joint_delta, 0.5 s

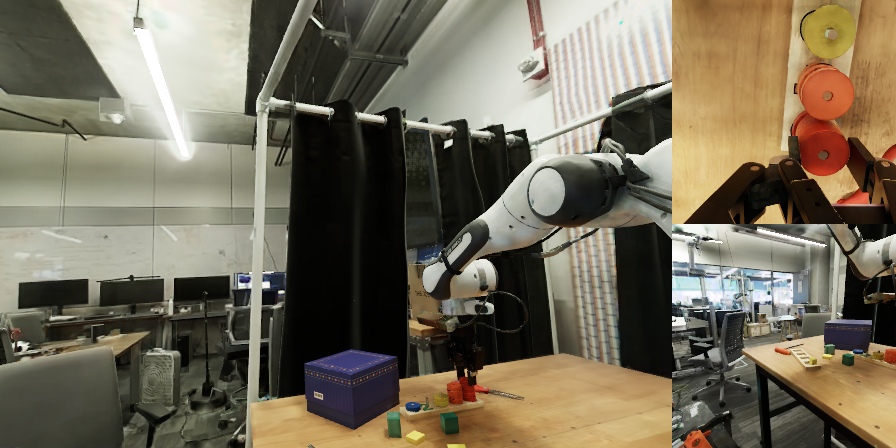R joints -14 32 0 -90 -1 121 81, 673 -172 66, 0 0 -100, 100 -9 0, 36. Camera -44 499 369, 91 -40 14, -40 -92 -5

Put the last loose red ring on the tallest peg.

R500485500524500461499517
